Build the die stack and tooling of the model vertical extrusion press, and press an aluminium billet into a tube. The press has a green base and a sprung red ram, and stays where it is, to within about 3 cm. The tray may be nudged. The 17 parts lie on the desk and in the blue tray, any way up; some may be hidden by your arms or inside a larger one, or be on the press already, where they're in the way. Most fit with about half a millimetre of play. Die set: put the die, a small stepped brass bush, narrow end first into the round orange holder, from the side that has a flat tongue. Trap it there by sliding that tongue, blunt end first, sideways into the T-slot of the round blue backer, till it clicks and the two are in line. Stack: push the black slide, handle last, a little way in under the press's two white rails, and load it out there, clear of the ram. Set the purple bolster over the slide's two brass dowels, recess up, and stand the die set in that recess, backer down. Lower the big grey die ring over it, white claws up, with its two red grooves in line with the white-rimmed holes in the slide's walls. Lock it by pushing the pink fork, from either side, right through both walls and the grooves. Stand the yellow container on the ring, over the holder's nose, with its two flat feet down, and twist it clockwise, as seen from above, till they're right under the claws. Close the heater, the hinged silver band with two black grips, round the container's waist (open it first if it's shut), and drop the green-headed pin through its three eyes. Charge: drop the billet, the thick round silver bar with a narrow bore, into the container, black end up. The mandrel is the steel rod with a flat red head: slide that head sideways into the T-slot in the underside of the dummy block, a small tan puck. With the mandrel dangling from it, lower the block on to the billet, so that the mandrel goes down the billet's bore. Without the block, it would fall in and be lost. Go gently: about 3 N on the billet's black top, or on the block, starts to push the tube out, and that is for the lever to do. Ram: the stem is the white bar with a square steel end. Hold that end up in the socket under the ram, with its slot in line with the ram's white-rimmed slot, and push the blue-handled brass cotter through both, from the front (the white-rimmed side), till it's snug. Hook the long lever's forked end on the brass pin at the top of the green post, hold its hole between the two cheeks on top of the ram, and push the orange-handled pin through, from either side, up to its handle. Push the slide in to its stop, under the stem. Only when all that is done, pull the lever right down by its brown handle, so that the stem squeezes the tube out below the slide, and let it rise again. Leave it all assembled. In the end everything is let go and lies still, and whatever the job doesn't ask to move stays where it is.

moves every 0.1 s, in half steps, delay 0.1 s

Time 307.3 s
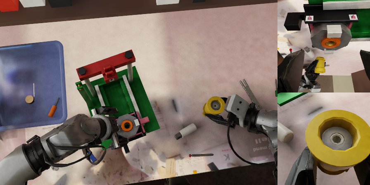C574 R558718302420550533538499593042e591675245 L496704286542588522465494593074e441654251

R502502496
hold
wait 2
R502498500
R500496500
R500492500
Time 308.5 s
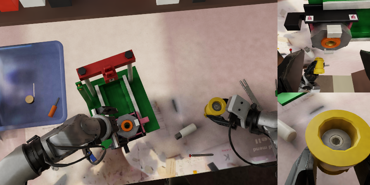C574 R559717301421551533538501592042e592672244 L496704286542588522465494593074e441654251

R496476506
R496474506
R498474506
R496474506
R495472508
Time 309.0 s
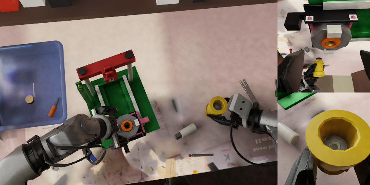C574 R559714301420551532538501592042e593670243 L496704286542588522465494593074e441654251

R495472508
R497472508
R495468508
R495468508
R495466508
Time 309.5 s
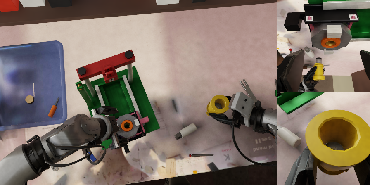C574 R559710301421552532539501592042e593667243 L496704286542588522465494593074e441654251

R495466508
R495464508
R493462507
R493460507
R493468507
